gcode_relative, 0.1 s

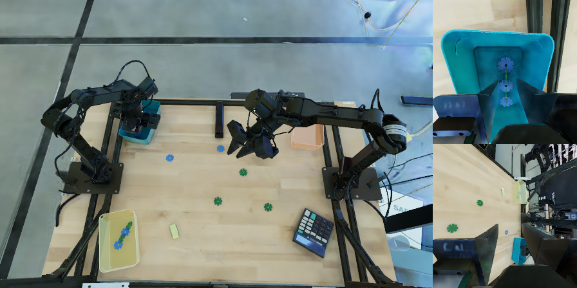R 27 -36 244, -39 67 -64, -2 69 73, 41. L 230 356 57, 5 19 -98, 21 96 19, 31. Camera -305 16 1027, 42 1 -91, 2 -100 0

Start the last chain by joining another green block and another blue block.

T1 G91 G1 X0.0 Y0.0 Z0.0 A0.0 B0.0 C0.0 S42.1
T2 G91 G1 X-0.2 Y0.8 Z17.9 A-2.8 B0.7 C-0.3 S41.6
